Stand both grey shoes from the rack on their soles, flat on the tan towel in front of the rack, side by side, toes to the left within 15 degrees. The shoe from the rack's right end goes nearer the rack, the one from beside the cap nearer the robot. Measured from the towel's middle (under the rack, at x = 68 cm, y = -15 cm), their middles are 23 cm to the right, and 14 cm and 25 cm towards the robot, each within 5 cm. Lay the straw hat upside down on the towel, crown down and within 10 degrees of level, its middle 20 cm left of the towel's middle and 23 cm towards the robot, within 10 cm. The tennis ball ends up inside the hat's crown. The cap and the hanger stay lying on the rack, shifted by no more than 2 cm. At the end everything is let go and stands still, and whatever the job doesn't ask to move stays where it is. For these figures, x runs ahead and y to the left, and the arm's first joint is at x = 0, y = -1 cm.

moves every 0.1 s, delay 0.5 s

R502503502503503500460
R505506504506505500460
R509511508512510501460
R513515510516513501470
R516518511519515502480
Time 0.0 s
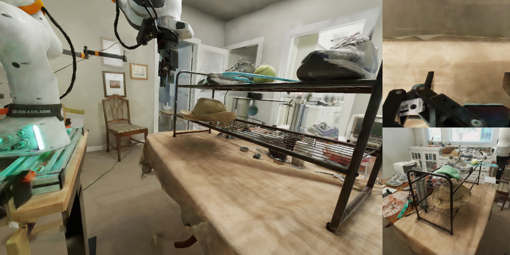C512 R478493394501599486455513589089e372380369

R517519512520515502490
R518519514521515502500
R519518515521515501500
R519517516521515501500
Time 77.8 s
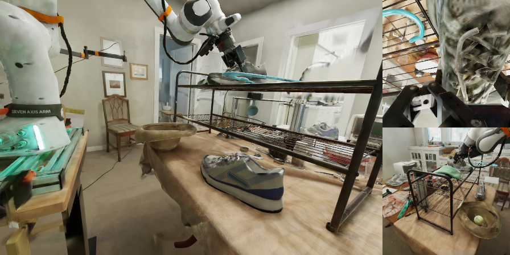C512 R554472426559580509483501599069e412387384

R498490499
R494479497
R483464490
R473448484
R464448479
R458456478
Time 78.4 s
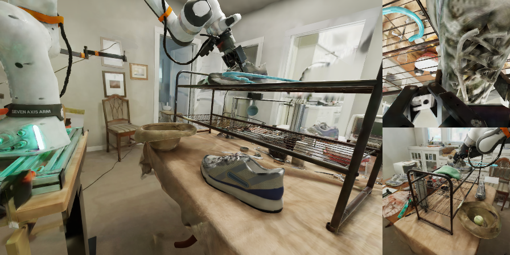C512 R555472426560579510483501599069e412387384

R458469480
R461479484499498503490
R467485487500498503490
R474489491500498503490
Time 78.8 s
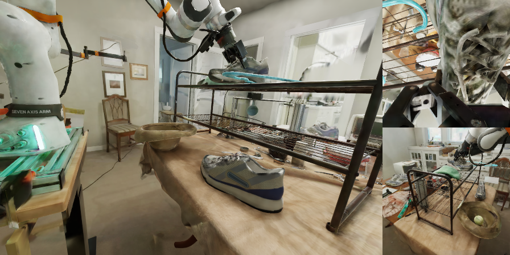C512 R554464423562578510484500599069e408385382

R477490492500498502490
R479489493
R480488492
R480487492
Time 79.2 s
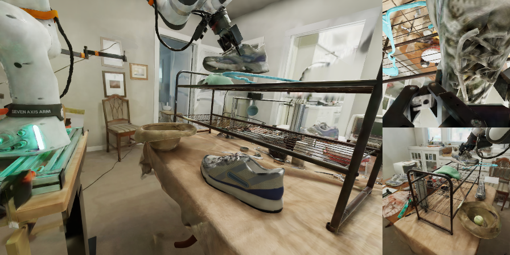C512 R547457419562577510484500599069e400382378

R480487491
R480487491
R482489493
R484490494
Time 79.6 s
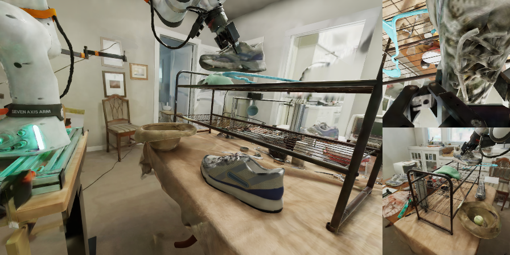C512 R544456417562578510484500599069e396381376

R486491496
R487492496
R488492496
R488492496
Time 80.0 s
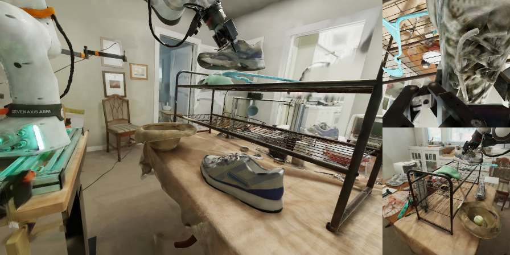C512 R542455416562577510484500599069e394381376

R488492496
R488492496
R489492497
R492494498
R495497500
R498500501
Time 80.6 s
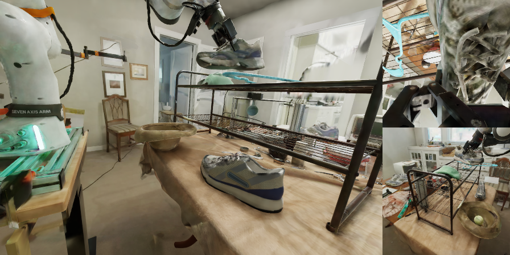C512 R541454415562578510484500599069e392381375

R500502502
R501502502
R501501502
R501501502
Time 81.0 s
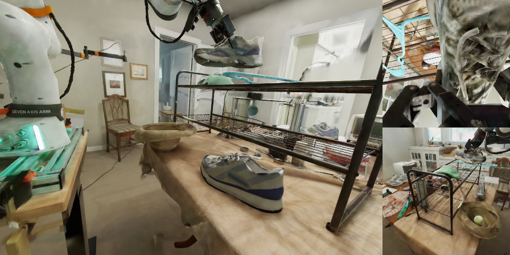C512 R538452414561578511483500599069e390380374

R502500502
R502500502
R502500502
R502500502
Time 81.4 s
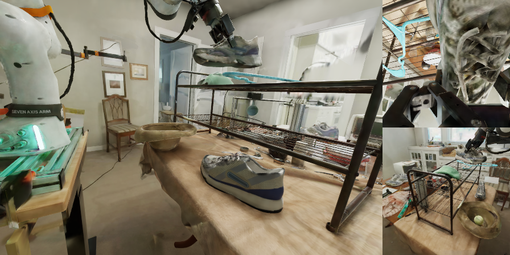C512 R538452414561579511483500598069e389380374

R502500502
R494499496499504501490
R486497490499508501490
R474494481498514500490
R465491474498519499490
R465492474498518499490
R461493472498520499490
R460496470498521499490
R465498473498519499490
R465503471498520499490
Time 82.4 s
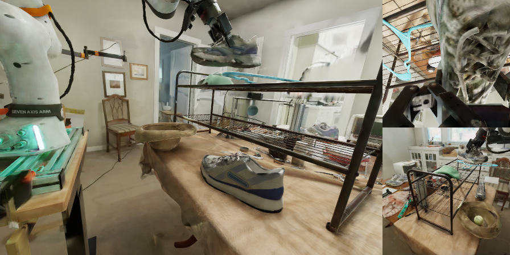C512 R534452411560580504492501600069e385380373

R464507470497521499490
R470508473497519499490
R471514474497519499490
R472520474498520499490
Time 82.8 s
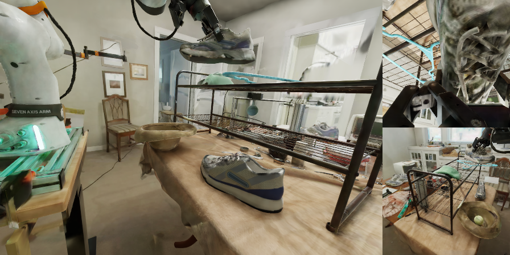C512 R523450403559581492509502600069e375380372

R475521475498519498490
R477527477497519498490
R479530478497518499490
R480534478497518499490
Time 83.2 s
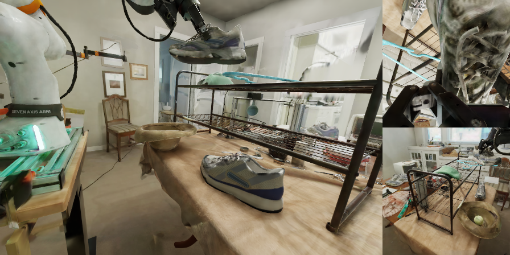C512 R513453396555582481526505596069e367380372

R487523484498513498490
R490525485498512498490
R492529485498512498490
R492536484498513499490
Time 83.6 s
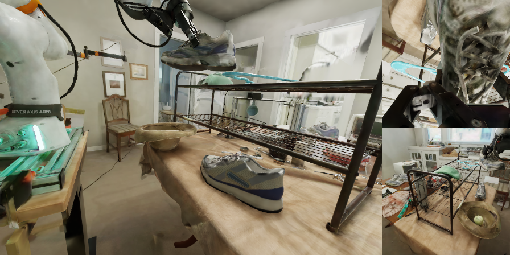C512 R505462390548583471543506590069e364381373

R496529488498510499490
R499531488499510499490
R501533486499510498490
R501539484499511498490
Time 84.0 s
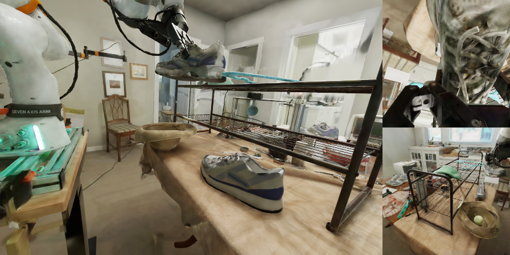C512 R501471386544583466552507585069e364381375

R504531488499508498490
R506533487500508498490
R508534485501508497490
R508539481501509496490
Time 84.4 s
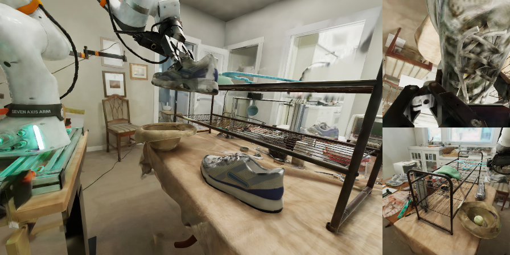C512 R497480382538584461561509579069e367380377

R508531486501506497490
R509533485501506497490
R511533483501505496490
R512537478501506495490
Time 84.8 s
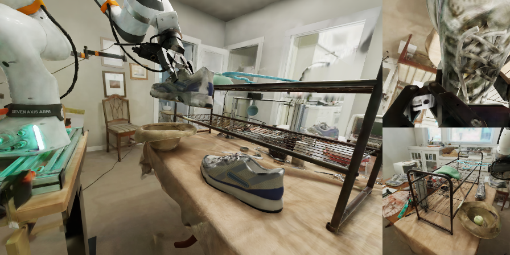C512 R495491376532584456569511572069e374380378

R511530484501505496490
R512531482502504496490
R515531480502504496490
R518533474502504495490
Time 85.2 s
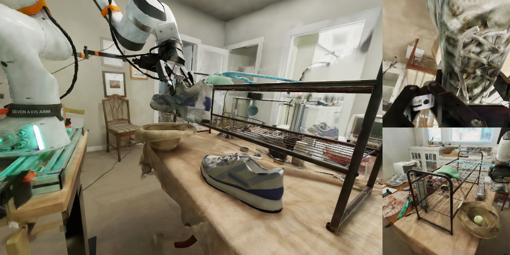C512 R495500371529584454573511567069e380380378

R517527480503503496490
R519529479503503496490
R521530477503503495490
R522533473503503494490
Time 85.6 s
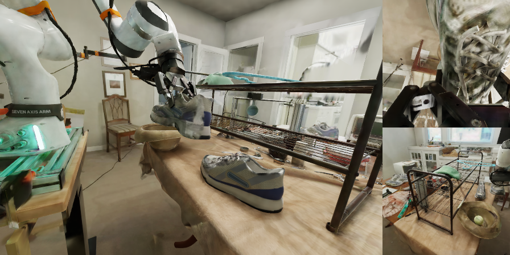C512 R495509363528583452577511563069e389380376

R519528480503502495490
R518530479503502496490
R519532478503502495490
R521535474503503495490
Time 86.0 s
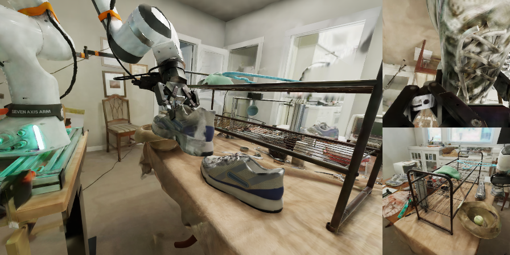C512 R497516356528583451579509560069e397382374

R518529480504502496490
R518532480504502496490
R520535479504502495490
R519534480504502495490
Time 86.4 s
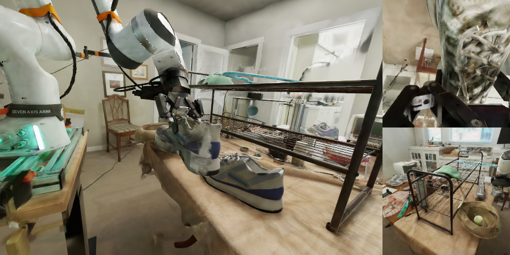C512 R500523347528582450581507558069e405384370

R520537488504502496490
R520537496504501497490
R520534503504500497490
R518531507504499498490
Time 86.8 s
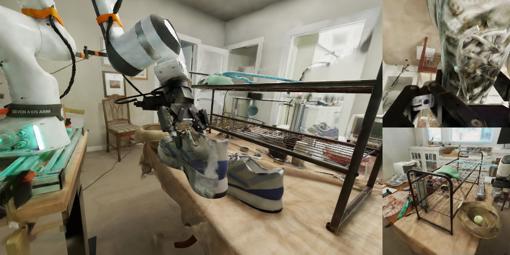C512 R504530338529581449583505555069e415388365

R516527509503499498490
R514523510503499498490
R512520511503499498490
R510517510503499498490
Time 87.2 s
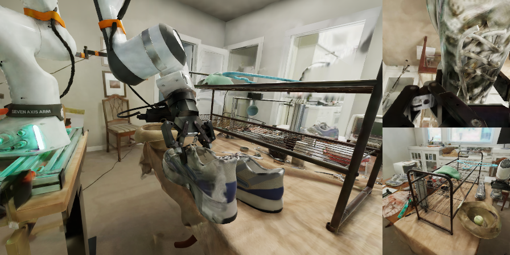C512 R508538334529580448585503553068e422393362

R508516509502499498490
R507516508502499498490
R506517508502500498490
R505515507502500498490
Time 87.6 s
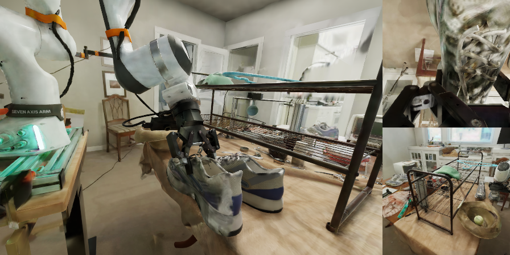C512 R511543334529581449584503553068e427397361

R505513507
R504510507
R504509506
R503508506
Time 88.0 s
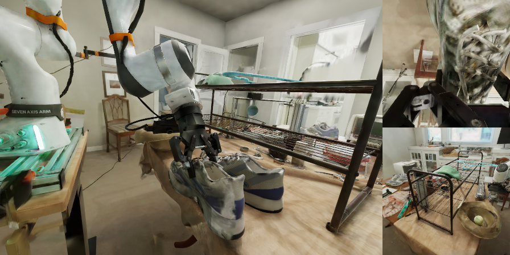C512 R512546335529581450584503554068e430399360

R503507506
R503507506
R502508506
R502508506
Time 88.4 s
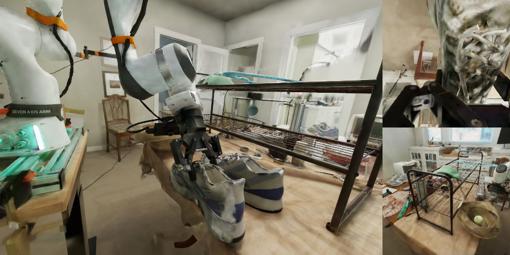C512 R513547335529581450585502553068e431400360

R502508507
R502508506
R502508506
R502507506
R502507506
R503507507
R504507507
R504507507
R504508508
R503509507
R503509507
R503509507
R503508507
R502508507
R502508506
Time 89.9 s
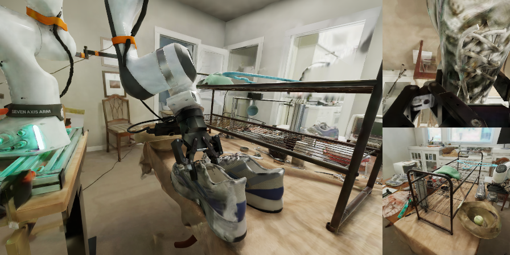C512 R513547335530581450584502554068e431400360

R502508506
R502508506
R502508506
R502508506
R502507506
R501505505
R501503503
R501502503
R501502503
R501502503
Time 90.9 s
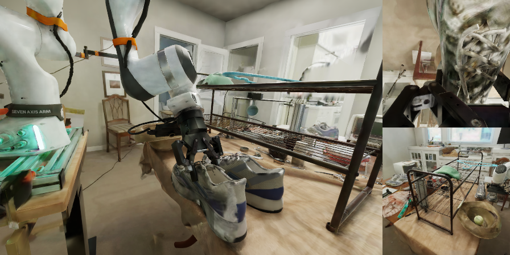C512 R514548336530581450585501553068e432400360

R501502503
R501502503
R501501503
R501501503
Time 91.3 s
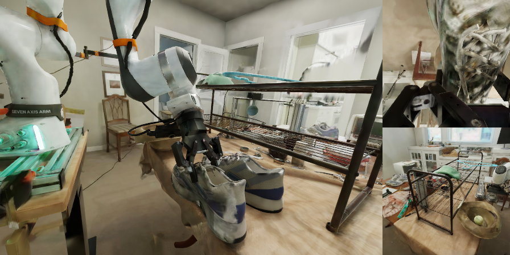C512 R514549336530581450585501553068e432401360

R501501503
R501501503
R501501503
R501501503
R501501503501499500521
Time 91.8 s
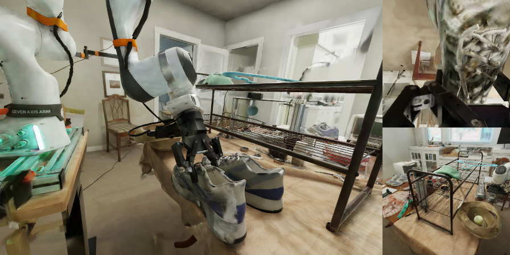C512 R514549336531581450585501553068e432401360

R501501503501499500521
R501501503501499500521
R500501501500500500513
R498502499
R496502497
R496502496
R495502496
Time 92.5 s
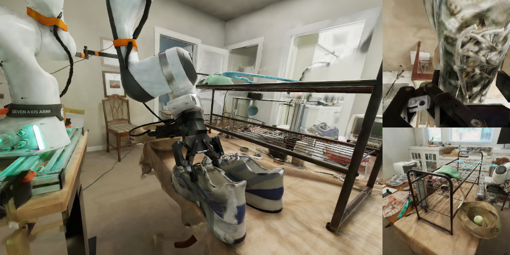C512 R515549337531581451584500554085e432401360

R495502496
R495502496
R495502496
R495502496
R492494501
R490485506
R484469515
R479454523
R473439526
R467429524
R462426516497500502500
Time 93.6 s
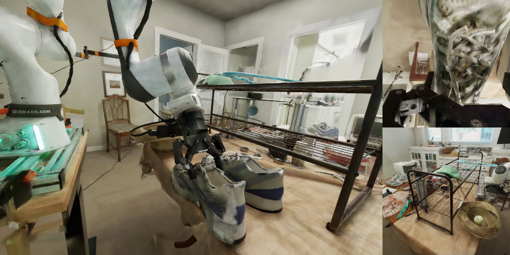C512 R515549338532581452584500554089e432400361

R459427509497500502500
R461439503497500502500
R465450500497500502500
R472467498497500502500
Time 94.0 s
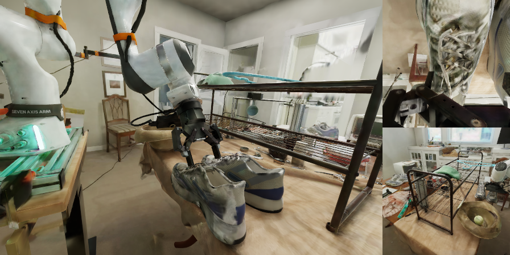C512 R513540345532582453584498554089e425395364

R478480497497500503500
R484489497497500503500
R487493497498501503500
R489494497498501503500
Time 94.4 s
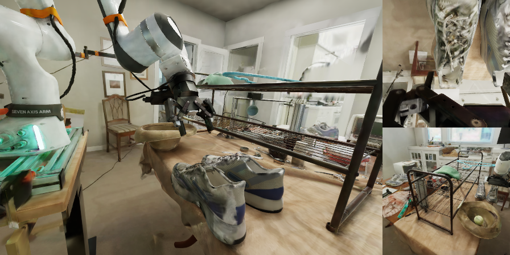C512 R507523350533582453584497554089e409386369

R490493496498501503500
R491493496498500503500
R491493497498500503500
R491493497498500502500
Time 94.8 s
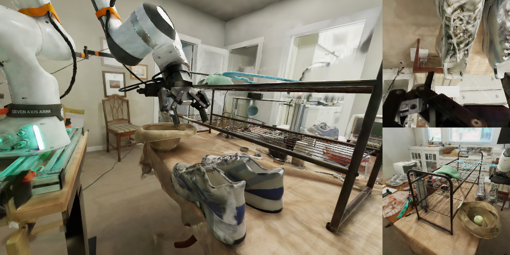C512 R503518350533582453584497554089e402383371

R491493497498500502500
R491493497498500502500
R492493497498500502500
R492493497498500502500
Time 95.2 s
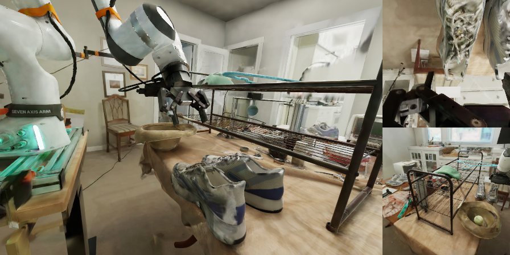C512 R503518350533582453584497554089e402383371

R492493497498500502500
R492493497498500502500
R492493497498500502500
R492493497
R494494498
R496495499
R497497499
R498499499
hold
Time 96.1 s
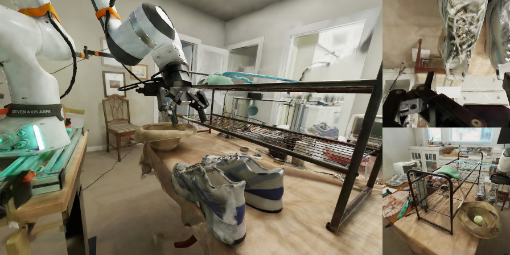C512 R502517350532582452584499554089e401383371

hold
hold
hold
hold
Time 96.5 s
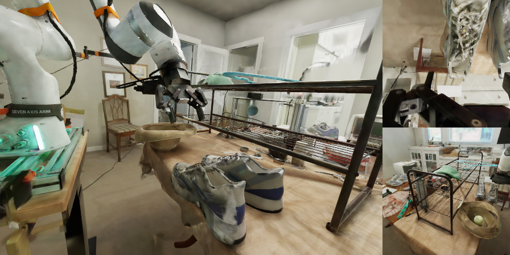C512 R501516349532582452584500554089e399382371

done
